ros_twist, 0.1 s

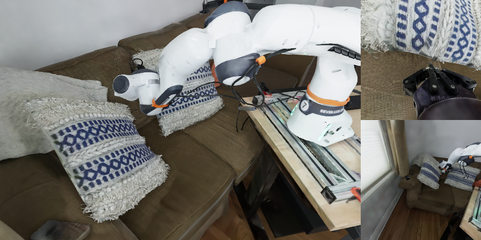R 589 -464 198, -21 -69 -69, -44 70 -57, 0. Camera 557 460 844, -13 -74 -66, -98 17 0

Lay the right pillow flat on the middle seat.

twist: {linear: {x: -0.134, y: 0.015, z: -0.024}, angular: {x: -0.11, y: -0.02, z: -0.12}}
gripper: {position: 0.000}
